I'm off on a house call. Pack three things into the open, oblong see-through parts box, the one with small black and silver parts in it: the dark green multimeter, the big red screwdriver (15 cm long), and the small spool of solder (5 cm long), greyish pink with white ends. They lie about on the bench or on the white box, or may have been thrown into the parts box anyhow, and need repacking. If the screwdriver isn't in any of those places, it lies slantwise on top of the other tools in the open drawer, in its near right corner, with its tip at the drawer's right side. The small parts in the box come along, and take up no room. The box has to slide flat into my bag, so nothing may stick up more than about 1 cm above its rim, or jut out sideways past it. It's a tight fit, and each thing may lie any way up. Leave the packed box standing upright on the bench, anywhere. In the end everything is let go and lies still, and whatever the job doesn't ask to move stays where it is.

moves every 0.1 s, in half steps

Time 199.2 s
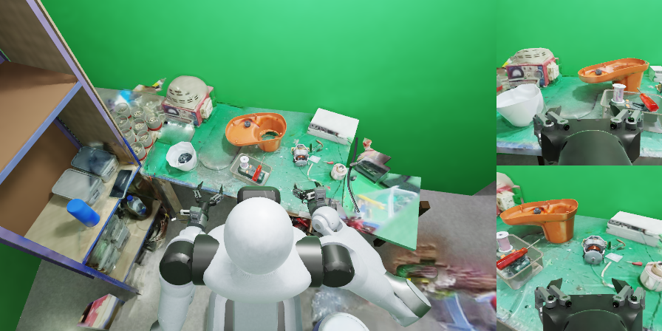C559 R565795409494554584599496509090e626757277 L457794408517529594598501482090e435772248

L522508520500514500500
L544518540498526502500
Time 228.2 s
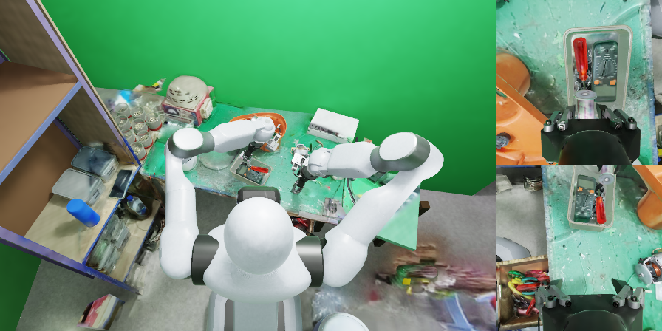C559 R552795409478594525540485591089e605652351 L496799449473595518451503413039e445694387

hold
hold
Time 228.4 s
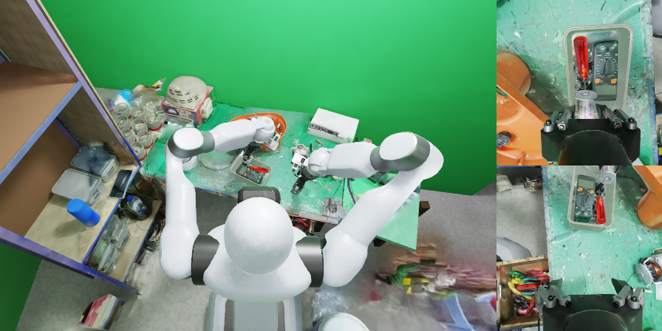C559 R552795409478594525540485591089e605652351 L496799449473594519450503413039e445694387

hold
hold
L498520502
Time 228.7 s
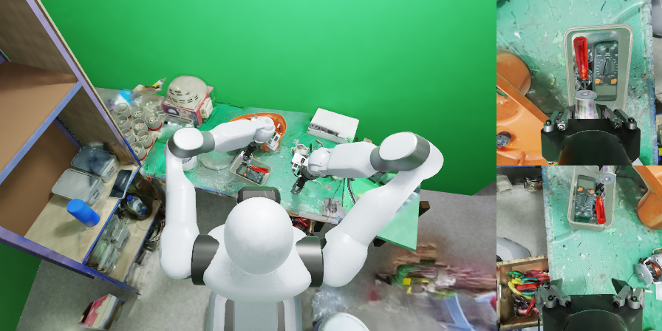C559 R552795409478594525540485591089e605652351 L496799450473595519450503413039e445694388

L494536505
L492538501
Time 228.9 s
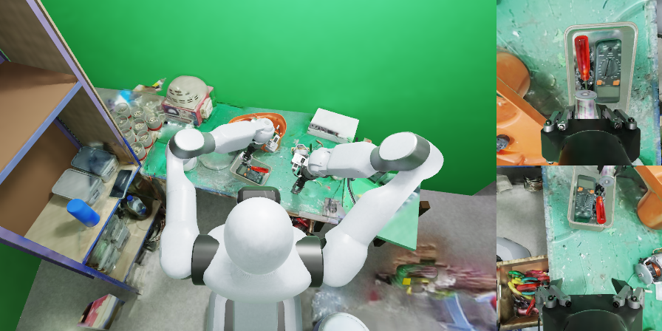C559 R552795409478594525540485591089e605652351 L495803450473595519450503413039e445696388

L494530501
L498524502
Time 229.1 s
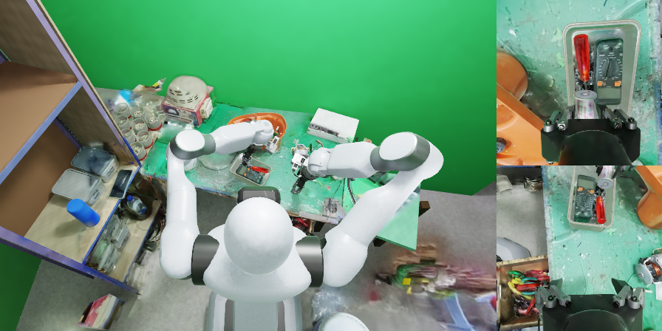C559 R552795409478594525540485591089e605652351 L495805450473595519450503413039e445698388

L498522500
L498520498
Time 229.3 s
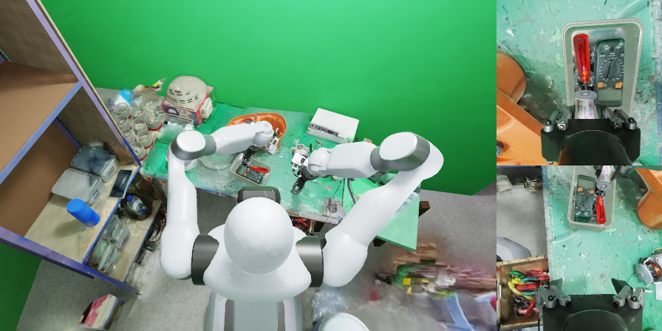C559 R552795409478594525540485591089e605652351 L495807450473595519450503413039e446699388

L498518500
L498518500
